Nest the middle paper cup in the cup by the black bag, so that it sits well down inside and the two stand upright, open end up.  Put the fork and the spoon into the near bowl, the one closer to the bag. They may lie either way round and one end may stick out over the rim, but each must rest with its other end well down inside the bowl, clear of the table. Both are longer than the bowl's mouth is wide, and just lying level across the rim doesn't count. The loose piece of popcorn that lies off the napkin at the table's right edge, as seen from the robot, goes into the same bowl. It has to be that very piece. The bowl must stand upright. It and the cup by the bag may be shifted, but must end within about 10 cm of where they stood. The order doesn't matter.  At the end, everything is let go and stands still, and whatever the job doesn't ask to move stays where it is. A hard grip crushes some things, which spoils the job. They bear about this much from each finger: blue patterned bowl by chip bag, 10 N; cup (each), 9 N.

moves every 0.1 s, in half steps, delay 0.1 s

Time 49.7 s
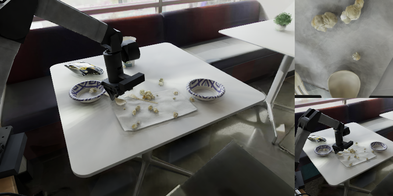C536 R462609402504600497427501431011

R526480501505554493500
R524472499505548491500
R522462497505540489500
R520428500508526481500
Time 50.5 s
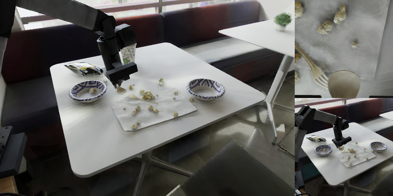C536 R466597406513599502411513456011

R425472517525498503500
R433490512521498508500
R426488519526496513500
R420484525532494514500
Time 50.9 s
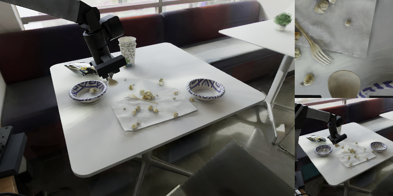C536 R458590409517598513413521456011

R420482525532494514500
R418482526530494515500
R426484523528496515500
R430488518526496513500
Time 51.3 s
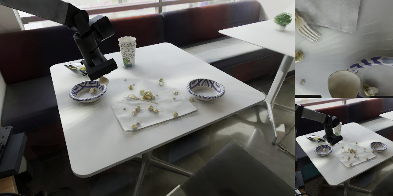C536 R448588413511596527413522456011

R439488513524498513500
R451490508517498510500
R458490505515498508500
R464490504513500507500
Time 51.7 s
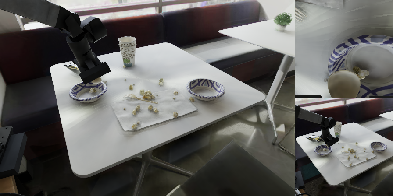C536 R441587416506593536413523456011

R466492502513500507500
R468494502511500507500
R470494499511500507500
R470494499511498505500
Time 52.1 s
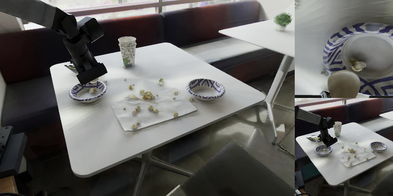C536 R437587417504591541413523457011

R472494499511498505500
R477494497506500503500
R481496494504500504500
R485496492
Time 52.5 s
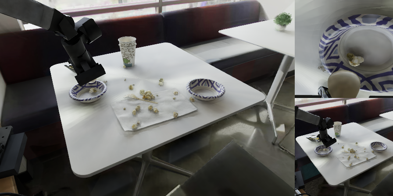C536 R435586418502590544413523457011

R485496492
R487496491
R487496491
R489496493
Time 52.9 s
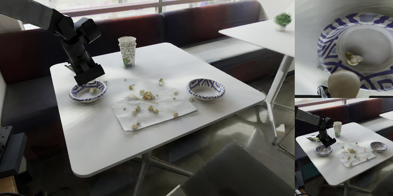C536 R435586418502590544413523457011

R494500497
hold
hold
hold
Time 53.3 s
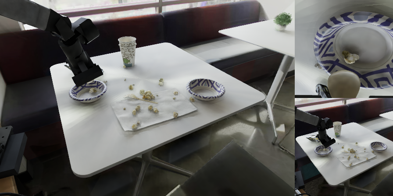C536 R434586417501589545412523457011

hold
R496514496496504504500
R489526493491508511500
R481546488486512518500
R478556486480514520500
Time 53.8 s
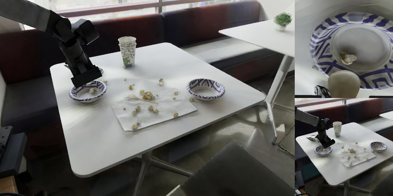C536 R433587417500590544411521459011

R478562482478514521500
R484562484480512518500
R490560483480510516500
R492556485482508514500
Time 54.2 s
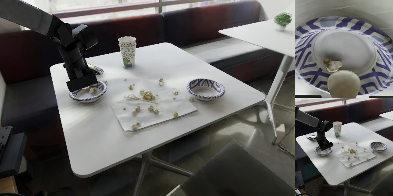C536 R430592416495592539408511463011

R492550485483506512500
R492544487485504510500
R494542487485502508500
R494544487485500508500
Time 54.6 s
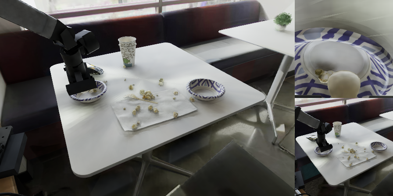C536 R429596415492593536406506465011

R494544487485500508500
R494542487487500508500
R494534487489500505500
R497530488489500505500
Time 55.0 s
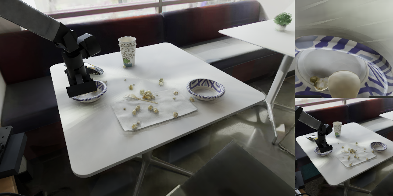C536 R429599415490594533406503465011

R497526490491500505500
R499524490490500503500
R499524492490500503500
R499524490490500503500
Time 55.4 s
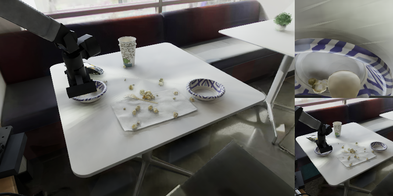C536 R428600415489594533406502465011

R499520492492500503500
R504510496
R504504498
hold
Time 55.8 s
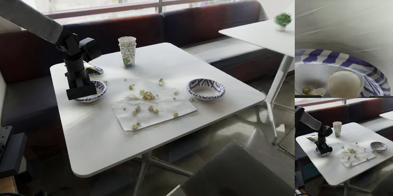C536 R428602414487595530406499465011

hold
hold
hold
R502498502
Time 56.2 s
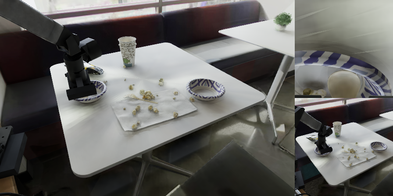C536 R428603413488595529406499465011

R502498502
R502498502
R502498502
R502498502
R502498502500500500514
R502498504500500500511
R502496504502500500507
R505494506
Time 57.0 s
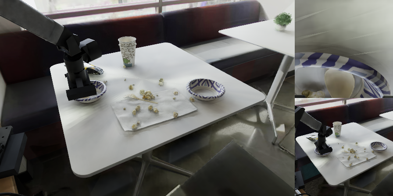C536 R428603413487595528406498465022

R504494504
R503494506
R500496504
R500496504
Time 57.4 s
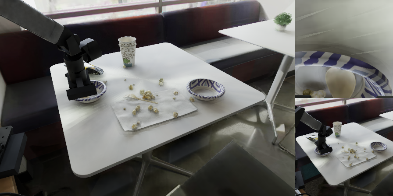C536 R428603413488595529406498465020

hold
R500496502
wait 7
R503472506507500493500
R507446509513500488500
R517422510518498482500
R525410509520496478500
R542430499510484479515
R559452487498476480515
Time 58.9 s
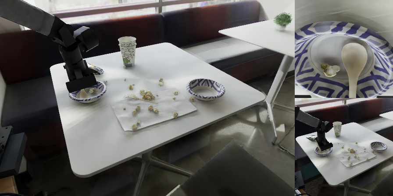C536 R430592416495593537407510463025

R578478477488468479506
R583504472477460478500
R555524471478470484500
R557526467476468485500
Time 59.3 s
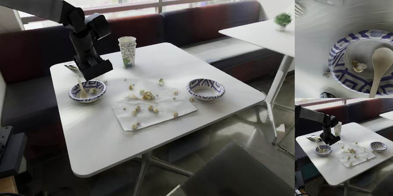C536 R442584415499594535415518451035

R562520465472464485500
R557518473478472486500
R563520469478470484500
R564522462472466485500
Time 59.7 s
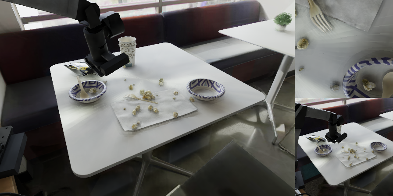C536 R451584413501596529423519439035

R557522469477474489500
R562524465474470487500
R562522463472468487500
R557522469479474488500
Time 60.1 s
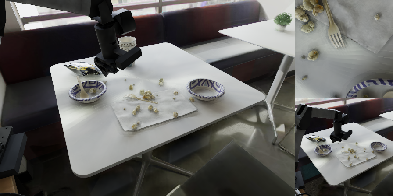C536 R460584410504598520436518425035

R552524466479476488500
R544524465477478493500
R545524469477478493500
R539524469479482494500
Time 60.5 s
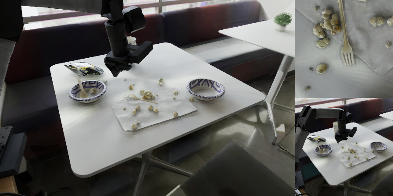C536 R468584408508598516446518418035

R529524472481486496500
R523522473484490498500
R519524476484492498500
R519524476484492498500
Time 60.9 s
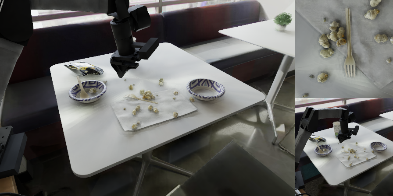C536 R473584406512599512455516412035

R519524476484492500500
R521524475486494500500
R520524478486494500500
R514524478488498501500
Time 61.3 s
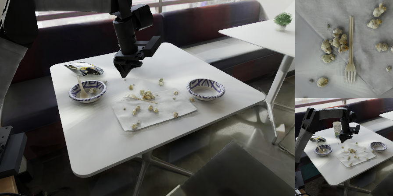C536 R476584406514599510459515410035

R506524481488500503500
R502526482489500505500
R502526482491502505500
R504526483490502503500
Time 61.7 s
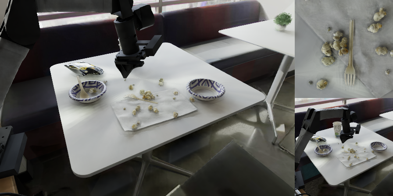C536 R477584405514599509461514409035

R502522486492502503500
R499514490494502503500
R497508494
R498504496
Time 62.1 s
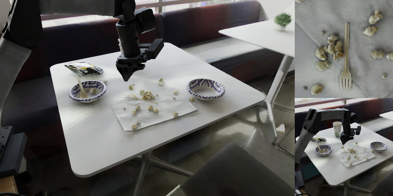C536 R478586404514599505460510409035

R498504498
hold
R498504498
R498504498
R498502500
R496502500
R498502500
R496504500
R496502500
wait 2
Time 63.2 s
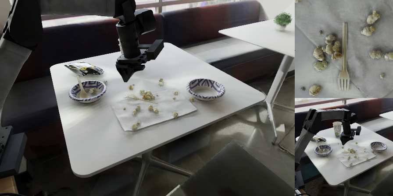C536 R477587403513599505460510409035

hold
R504522504498500502500
R511544507
R515566510496500504500
R515570508496500504500
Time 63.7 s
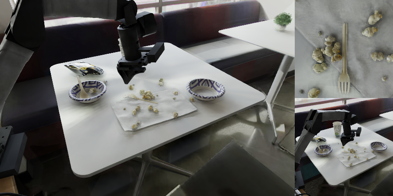C536 R478589403513599504460509409035

R513562507496500504500
R511534505
R508524503498500502500
R508520503
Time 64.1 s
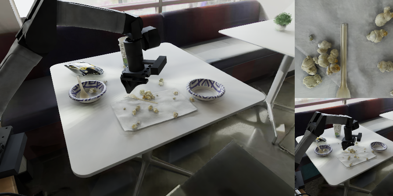C536 R479601404508600501459504409035

R508522503500500500500
R509518505
R504518502498500502500
R504520500
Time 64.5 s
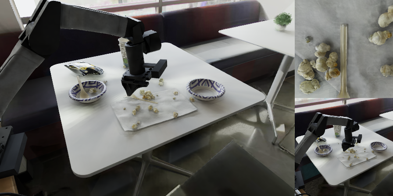C536 R479604404507600500459503409035

R502520500498500502500
R504514500498500502500
R504510502
R504508502
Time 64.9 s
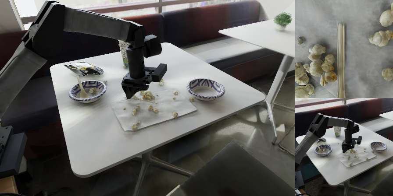C536 R479607404504600499459501409035

R506500503
R508496503
R508496503
R508496503
R508496503
R508496503
R508496503
R508494503
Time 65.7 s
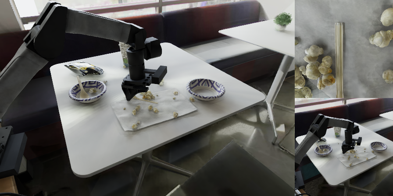C536 R478609404503600498459500409035

R508494503
R506494503
R502496502
hold
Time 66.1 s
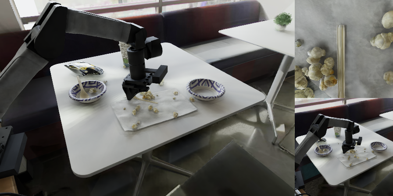C536 R479608404504600499459500409035

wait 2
R500498502500500500495
R500498500500500500495
R500498500500500500490
R500500500500500500490
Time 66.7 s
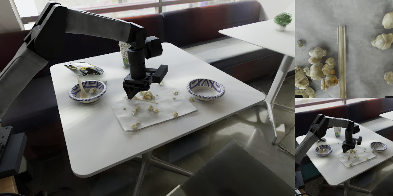C536 R479608404505600499459501409027

R500500500500500500490
R500500500500500500490
R498500500500500500495
R500500500500500500491
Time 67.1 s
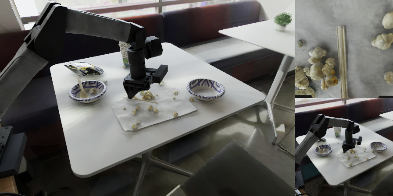C536 R479608404505600499459501409019

R500500500500500500495
R500500500500500500495
R500500500500500500495
R500500500500500500505
